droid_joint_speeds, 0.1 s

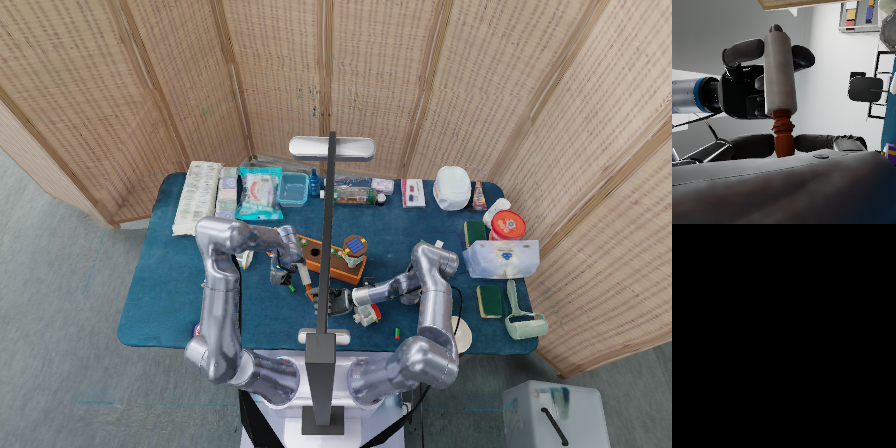R joints 77 -91 -15 -79 -111 44 -182, 285 56 135, 25 87 43, 9 42 -90, 14, tips -10 102 112, -23 124 133, -28 82 85, -45 82 78, -63 85 73. L joints -114 -61 9 -97 -125 42 23, 367 82 163, 47 -69 -56, 5 65 -76, 25, tips -5 93 119, 14 120 146, 16 84 79, 34 89 74, 51 88 66. Camera -188 -7 1331, 52 -1 -85, 2 -100 3

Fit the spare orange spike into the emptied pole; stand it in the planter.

[0.08, -0.02, -0.01, 0.14, -0.03, 0.05, 0.17, 1.00, 0.000, 0.000, 0.000, 0.000, 0.000, 0.000, 0.000, 0.000, 0.000, 0.000, 0.000, 0.000, 0.000, 0.000, 0.000, 0.00, 0.00, 0.00, 0.00, 0.00, -0.01, 0.00, 1.00, 0.000, 0.000, 0.000, 0.000, 0.000, 0.000, 0.000, 0.000, 0.000, 0.000, 0.000, 0.000, 0.000, 0.000, 0.000]
